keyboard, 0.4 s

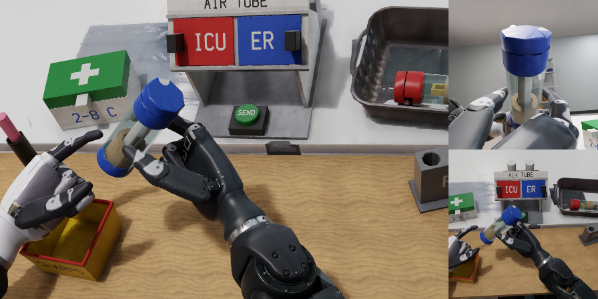R -218 508 459, -85 -50 14, 12 8 99, 41, tips 8 88 167, 8 148 177, -5 102 119, -25 104 120, -43 106 119. L -282 552 464, 96 -27 -1, 2 3 100, 67, tips -18 76 167, -19 160 176, -2 100 118, 18 103 120, 36 106 119. Camera 693, -17 76 63, 98 22 0

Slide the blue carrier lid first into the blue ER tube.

R> x41 L> d18 r5 w1 k1 q1
